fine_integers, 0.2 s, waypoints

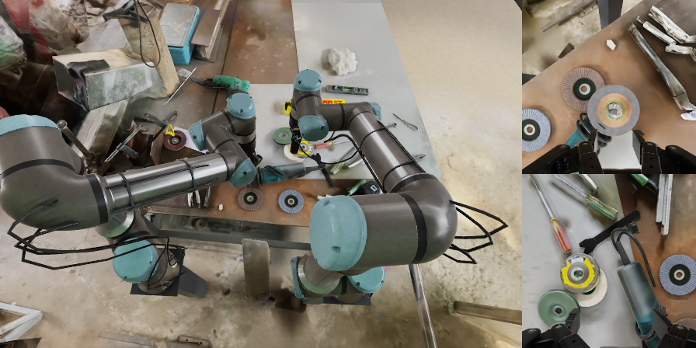R 456 -145 166, 0 0 -100, -98 19 0, 87. L 376 37 148, 0 0 -100, 63 78 0, 47. Camera -135 -33 1038, 46 1 -89, 4 -100 1
45613,-14508,16573,19994,-24195,6,8713,37617,3680,14779,10406,29601,-18,4727

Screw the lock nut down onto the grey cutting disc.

done
